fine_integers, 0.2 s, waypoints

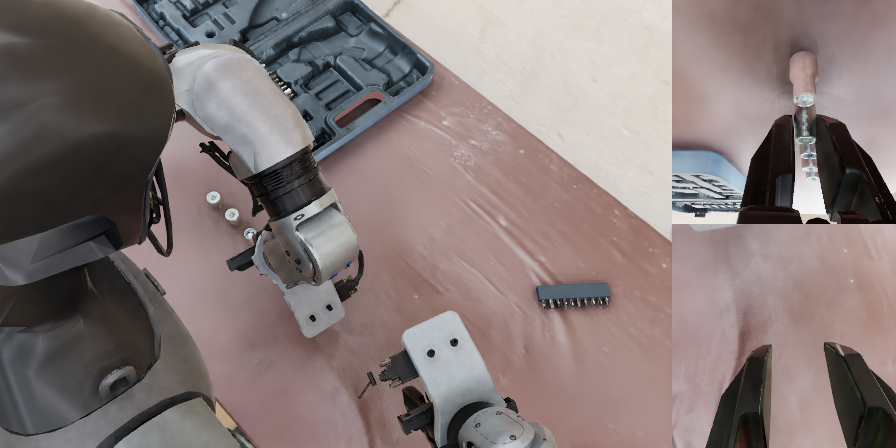R 194 -164 102, 17 54 -82, 95 -31 0, 28. L 189 69 21, 6 45 -89, -99 14 1, 12. Camera 39 -212 710, 30 34 -89, 75 -67 0
19416,-16374,10179,-21844,-15852,-6817,2752,18886,6907,2103,-18094,20843,4381,1183

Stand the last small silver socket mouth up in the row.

19426,-16327,10195,-21869,-15857,-6828,2770,18875,7005,1918,-17921,20875,4480,0
